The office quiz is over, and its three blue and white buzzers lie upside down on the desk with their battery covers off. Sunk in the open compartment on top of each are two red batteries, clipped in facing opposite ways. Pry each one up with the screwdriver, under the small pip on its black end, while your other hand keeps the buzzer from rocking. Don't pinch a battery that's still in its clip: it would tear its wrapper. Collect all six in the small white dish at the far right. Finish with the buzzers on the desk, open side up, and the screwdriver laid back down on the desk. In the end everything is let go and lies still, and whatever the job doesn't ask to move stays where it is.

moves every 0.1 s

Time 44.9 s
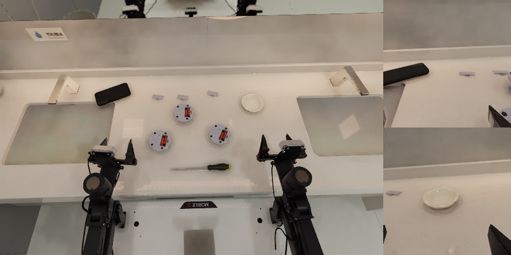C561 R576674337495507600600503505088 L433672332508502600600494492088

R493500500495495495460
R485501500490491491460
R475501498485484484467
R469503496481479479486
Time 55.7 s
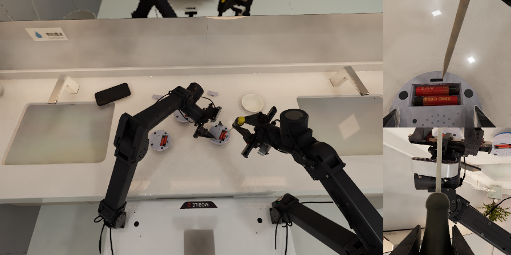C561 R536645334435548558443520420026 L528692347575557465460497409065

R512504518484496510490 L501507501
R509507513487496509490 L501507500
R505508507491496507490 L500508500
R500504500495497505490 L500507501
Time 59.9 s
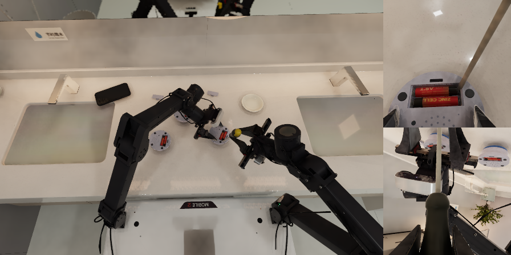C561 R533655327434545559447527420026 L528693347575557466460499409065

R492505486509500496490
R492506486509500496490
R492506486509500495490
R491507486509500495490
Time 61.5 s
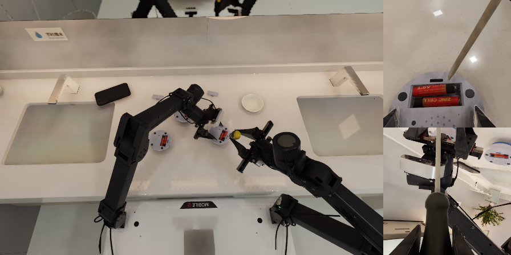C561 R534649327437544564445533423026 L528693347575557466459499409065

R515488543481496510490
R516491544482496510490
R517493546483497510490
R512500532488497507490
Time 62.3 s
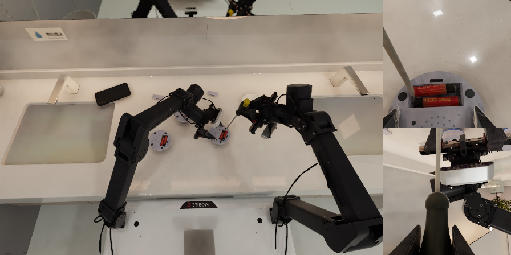C561 R541649349429551548444500417026 L528693347575557466459499409065

R499497500
R499498500
R499498500
R500498500
R500498501
hold
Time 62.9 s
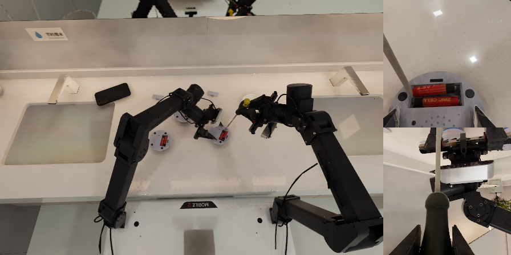C561 R541648349429551548445501417026 L528693347575557466459499409065

hold
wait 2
R500503501
R500505501
R500507501
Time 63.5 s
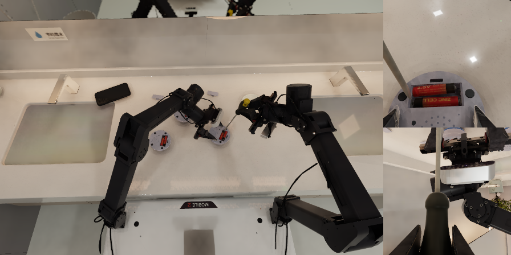C561 R541649349429551548445501417026 L528693347575557466459499409065

R500507502
R501505503
R502504503
R502504503
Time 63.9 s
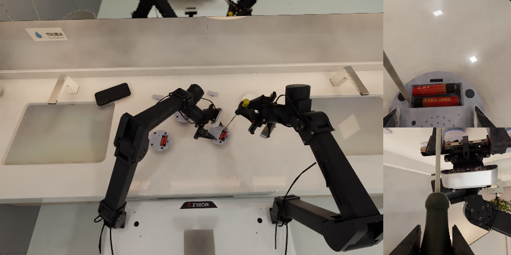C561 R541651350428551548445501417026 L528693347575557466459499409065

R502504503
R501507503499500501490
R502509504498500501490
R502509505
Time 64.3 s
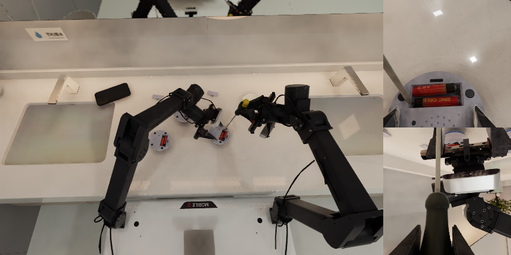C561 R541653351427551547445499416026 L528693347575557466460499409065

R502507504498500501490
R505505508495501502490
R507504512492501504490
R509505515490501504490
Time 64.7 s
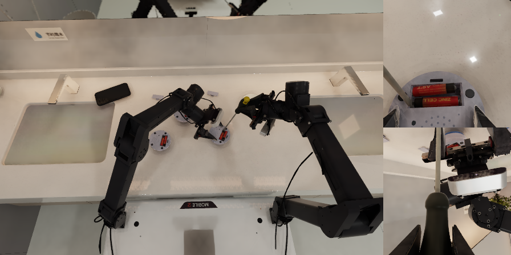C561 R542654355425551543446490417026 L528693347575557466460499409065

R510505515490501504490
R510506515490501504490
R510507515490501503490
R510507515490501503490
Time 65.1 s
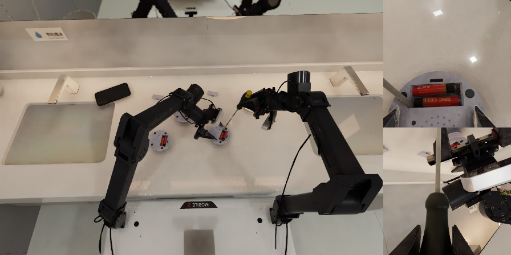C561 R544655360422551536447475419026 L528693347575557466460499408065

R510508514491501503490
R510509514491501503490
R510509514491501503490
R510510515491500503490
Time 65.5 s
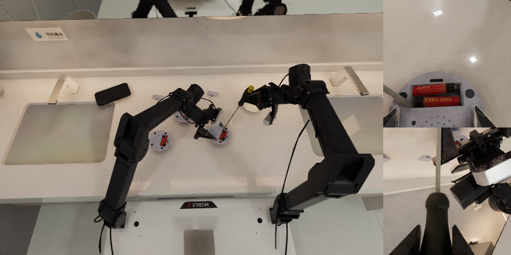C561 R547657366418550529449461424026 L528693347575557466460499408065

R510511514490500503490
R511512514491500502490
R510512513491501502490
R511513513491501502490
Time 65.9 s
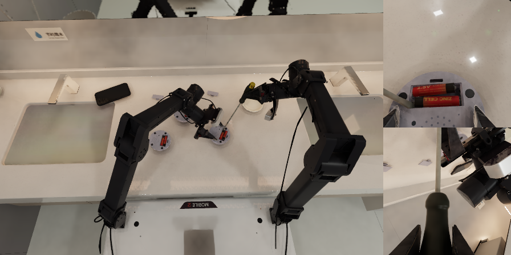C561 R549660371415548522452448429026 L528693347575557466460498408065

R511513513491501502490
R509506509494501500490
R508498506 L500501498
R502483494507501494490 L500501498
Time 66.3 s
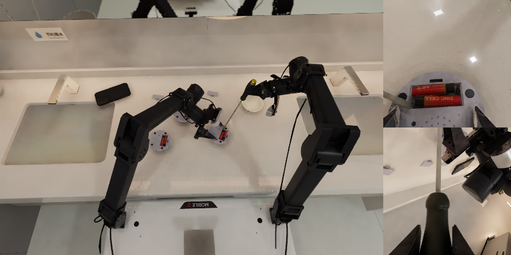C561 R551660374414547520453443432026 L528693347575557466460498408065

R497473483514501490490 L500501499
R493468468520501488490
R490470458521500488490
R491481460516501490490
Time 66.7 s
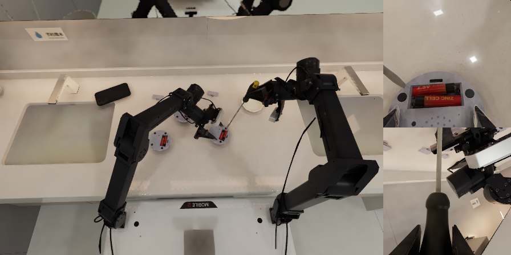C561 R549648362421551533447470420026 L528693347575557466460499408065

R493489467513501492490
R498498483506501496490
R500501495
R501504500
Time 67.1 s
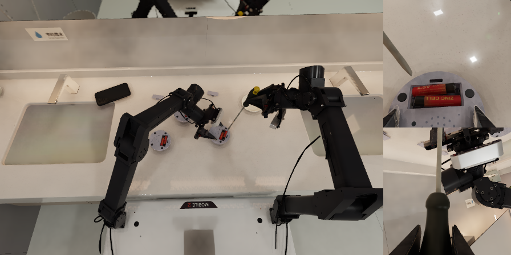C561 R547645356423551539446481418026 L528693347575557466460499408065

R501504499
R501503499
R501503499
R501503499
R501502499
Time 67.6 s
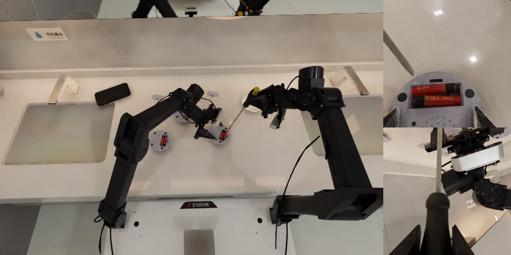C561 R548646356423551538446480418026 L528693347575557466460499408065

hold
hold
hold
hold
L497498499
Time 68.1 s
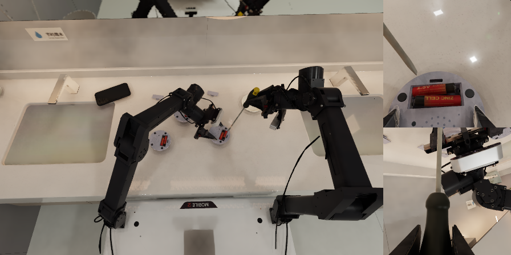C561 R548646356423552538446480419026 L528693347575557466460499408065

L495496499
L496493499
L497489498
R494499503501498499490 L498484498
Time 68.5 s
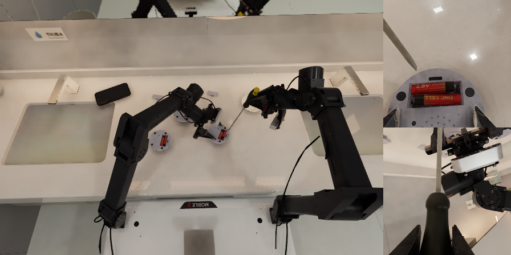C561 R547646356423552538446480418026 L527693348573559467460499408065

R489498505502497499490 L500478497
R474495512504492499490 L489477505497497497500
R462492518507488498490 L479476513497494494500
R455492520508486498490 L467475524497490492500
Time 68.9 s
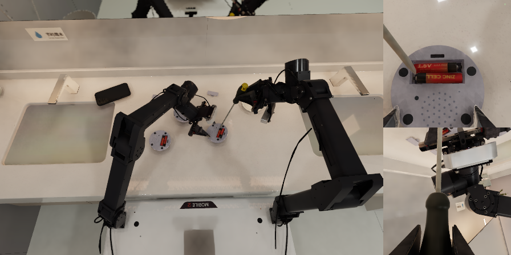C561 R536644360420552531455484412026 L519694352571564472467496406065

R454494520509487498490 L463472529498488491500
R454497519508488498490 L463471530499488489500
R454500518508488498490 L464472530500488488500
R453501517508489498490 L465475530501488488500
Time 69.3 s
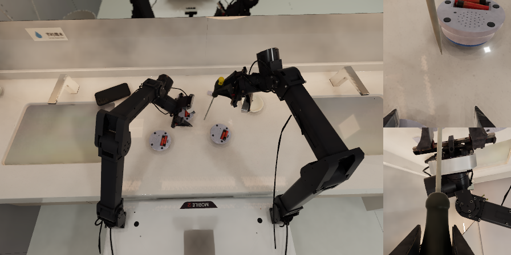C561 R518644366417551522470492405026 L499694365575565487486495401065

R453502517508489499490 L466476530501488488500
R462501514507491499490 L476476524501491489500
R472501511506493499490 L484477517501494489500
R486499506504496499490 L497478507501498490500
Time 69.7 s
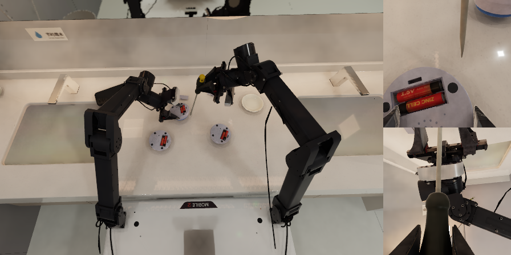C561 R504646370415551516481498402026 L486693374576565498500497400065

R494498501502498500490 L507477501501501490500
L511477499501502490500
L511477498501502489500
L511477498500502489500
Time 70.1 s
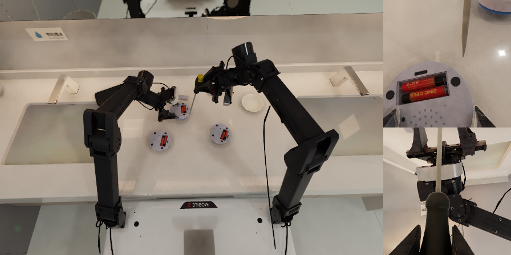C561 R504646370415551515481498402026 L485693374576565498500497400065

L512477498501502489500
L511479497500502489500
L509483497500501491500
L506487498500501494500
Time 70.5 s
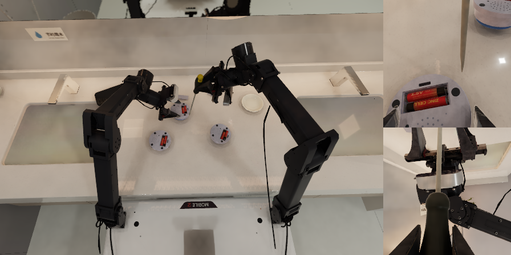C561 R504646370415551515482499402026 L487689374580559498499498400065

L504492499500501496500
L502497499
L501499498
hold
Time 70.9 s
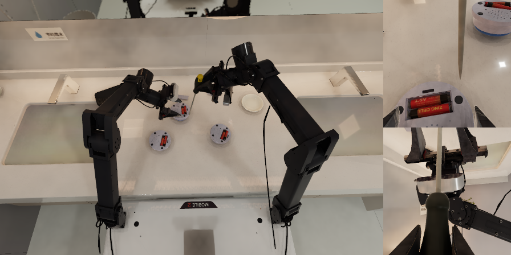C561 R503646370415551515482499402026 L488688374582557498499498400065

hold
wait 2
R499500503501498500490 L495500503500496500500
R497499506501496500490 L491500506500492500500
R493502510499493500490 L490500509501492500500
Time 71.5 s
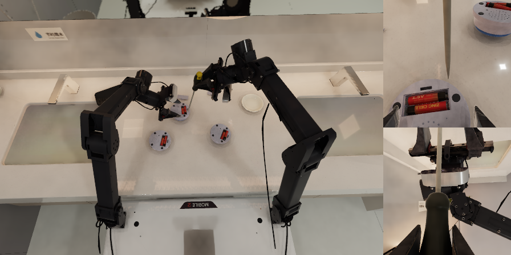C561 R502644373414550514485502401026 L487688374582557501503497400065

R491506511497491499490 L490500510501492501500
R495507505497493499490 L494502507501495501500
R499506498497496500490 L497501505501497502500
R501502497 L498501504
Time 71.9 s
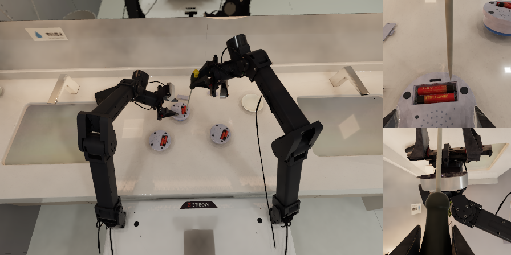C561 R500645375414550508492501400026 L485688375582557505508497400065

R501501499 L498501503
R501502499 L498501503
R501502499 L498501503
R500502499 L499500502
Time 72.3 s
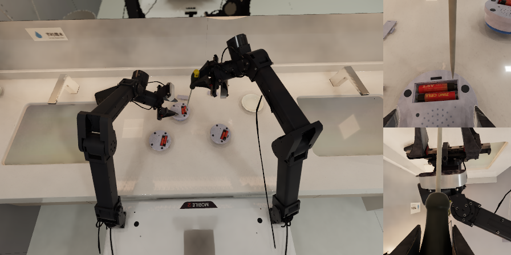C561 R500645375414550507492500400026 L485688376582558505509497400065

R500503499 L499500502
R500502500
hold
hold
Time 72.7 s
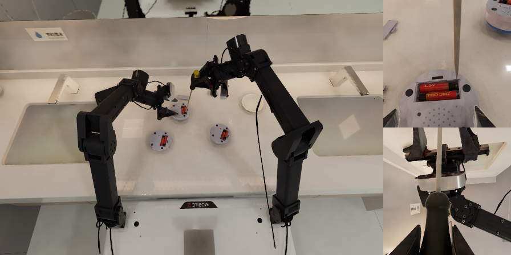C561 R500645375414550507492500400026 L485688376581558506509498400065

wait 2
R500501501 L503505501
R499501503 L506509502
R499502503 L507512501
R499503502 L506515500
